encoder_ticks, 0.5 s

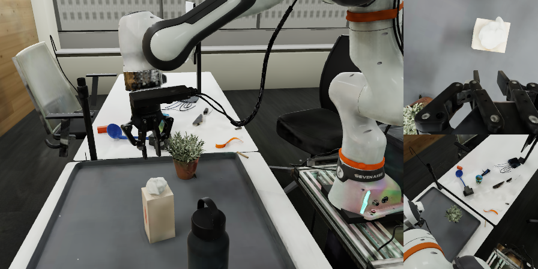R joints 19 13 -24 -110 15 119 56, 593 -1 212, -6 14 -99, 92 38 0, 34. Camera 550 759 593, -11 -91 -40, -99 12 0
2266,2200,1779,800,2218,3404,2683,34

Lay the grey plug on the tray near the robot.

2019,2309,1776,856,2244,3450,2759,33
